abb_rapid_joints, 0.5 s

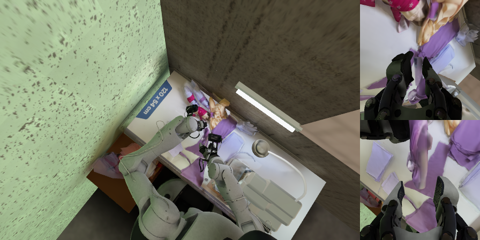R joints -53 -100 29 -81 -54 41 57, 365 226 116, 36 50 -79, 40 -85 -35, 53. L joints 67 -42 -68 -94 -10 46 -45, 461 295 102, 39 -32 -86, 58 -64 50, 14. Camera 218 303 1330, 15 10 -98, 57 -82 0
T_ROB_R: MoveAbsJ [-53.0,-99.6,28.5,-80.6,-54.4,41.4,57.4], vmax, fine, tool0;
T_ROB_R: g_MoveTo 53.2;
T_ROB_L: MoveAbsJ [66.7,-42.0,-67.7,-93.6,-10.0,46.4,-44.8], vmax, fine, tool0;
T_ROB_L: g_MoveTo 14.5;

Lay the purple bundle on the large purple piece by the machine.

T_ROB_R: MoveAbsJ [-53.4,-101.9,29.3,-75.6,-53.9,39.2,54.5], vmax, fine, tool0;
T_ROB_R: g_MoveTo 52.2;
T_ROB_L: g_MoveTo 0.0;
